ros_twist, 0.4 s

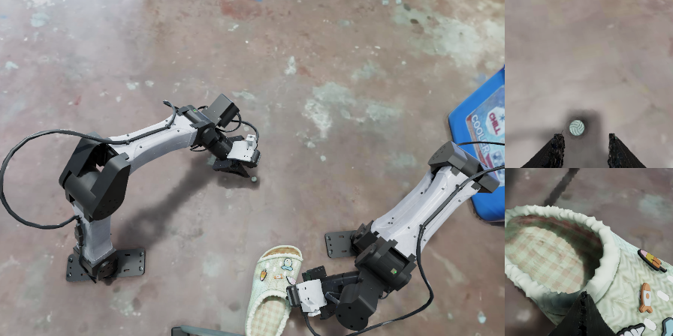R -118 -117 107, -9 75 -66, 99 15 3, 0. L 216 -43 76, -35 -61 -71, -90 43 9, 31. Camera -81 5 883, 35 -7 -93, -9 -100 4

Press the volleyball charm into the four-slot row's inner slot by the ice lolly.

right_twist: {linear: {x: 0.000, y: 0.000, z: -0.001}, angular: {x: 0.00, y: 0.00, z: 0.00}}
right_gripper: {position: 0.000}
left_twist: {linear: {x: -0.006, y: -0.001, z: -0.051}, angular: {x: 0.10, y: -0.02, z: 0.03}}
left_gripper: {position: 0.032}
